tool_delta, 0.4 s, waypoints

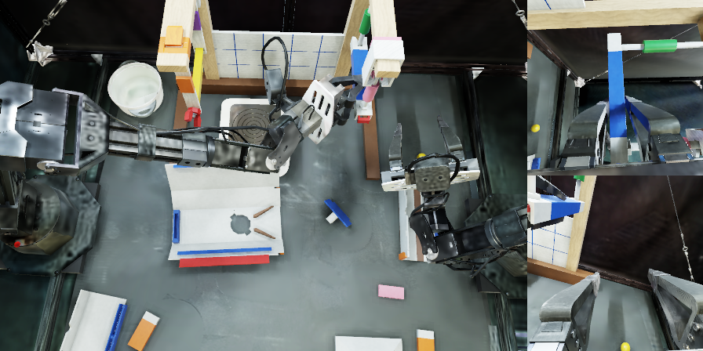R 276 647 341, -4 -5 100, 93 -35 2, 60. L 169 603 396, 73 5 68, 3 -100 3, 17. Camera 836, 0 93 36, 100 0 0

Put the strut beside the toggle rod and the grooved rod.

R500500500500500500501 L500499500500500501514
